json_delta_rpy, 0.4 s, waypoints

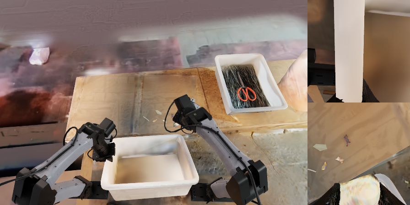R 327 -161 148, 36 6 -93, -48 -84 -24, 44. L 134 195 93, -31 -14 -94, 22 -97 7, 13. Camera 17 -42 922, 47 3 -88, 2 -100 -2

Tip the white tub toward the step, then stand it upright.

{"right": {"position": {"x": 0.7, "y": 1.3, "z": 0.1}, "rotation": {"roll": 0.5, "pitch": 0.4, "yaw": -0.3}, "grip": 0.32}, "left": {"position": {"x": -5.5, "y": -10.4, "z": 0.0}, "rotation": {"roll": -4.5, "pitch": 13.7, "yaw": -0.6}, "grip": 0.00}}
